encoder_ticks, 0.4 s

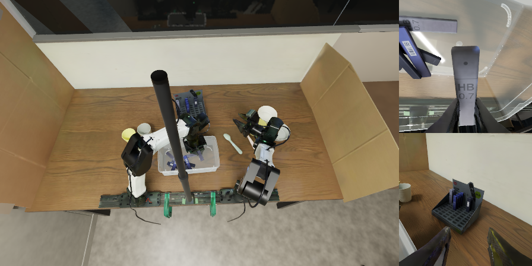R joints -28 73 34 22 -73 -24, 334 -249 235, 70 70 -9, 71 -70 11, 39. L joints -48 108 88 -68 19 -65, 202 -54 117, -21 -23 -95, 31 -94 15, 17. Camera -166 -43 1007, 48 -2 -88, -4 -100 0
1731,2882,2430,2303,1221,1774,39,1497,3278,3053,1277,2261,1311,17

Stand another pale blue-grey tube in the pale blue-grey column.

1731,2882,2430,2303,1221,1774,39,1579,3172,2990,1345,2374,1876,13
